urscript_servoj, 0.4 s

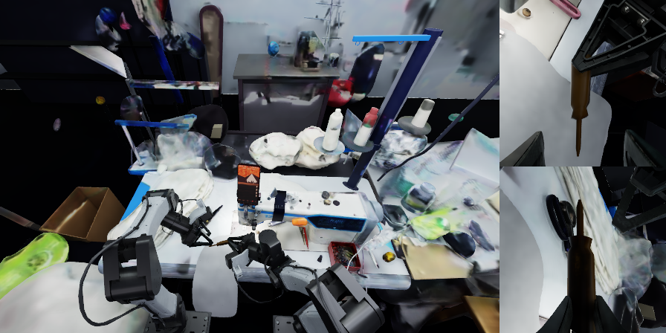R joints 35 78 17 40 -27 -80, 240 51 114, 42 85 -31, 43 11 90, 16. L joints 10 90 66 -81 46 75, 235 130 153, -5 -74 -67, -84 -33 43, 52. Camera -120 -37 882, 70 4 -71, 5 -100 0
servoj([0.6109, 1.3559, 0.3009, 0.7008, -0.4778, -1.3969]) # right
rq_move(214) # right
servoj([0.1815, 1.5697, 1.1512, -1.4196, 0.8018, 1.3081]) # left
rq_move(120) # left

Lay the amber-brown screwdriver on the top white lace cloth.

servoj([0.6109, 1.3561, 0.3009, 0.7009, -0.4778, -1.3955]) # right
rq_move(228) # right
servoj([0.1000, 1.5477, 1.0609, -1.2132, 0.8093, 1.1534]) # left
rq_move(121) # left
